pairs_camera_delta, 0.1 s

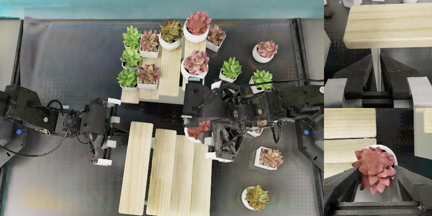R 87 39 628, -42 22 88, 13 -95 29, 42. L -58 71 699, 91 21 36, -10 95 -29, 7. Camera 811, 2 -29 -96

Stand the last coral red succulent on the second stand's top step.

R: position x=-21 y=+17 z=-20 rotation rx=+0.5 ry=-0.2 rz=-1.9 grip=-42 | L: position x=+0 y=+0 z=+0 grip=-7
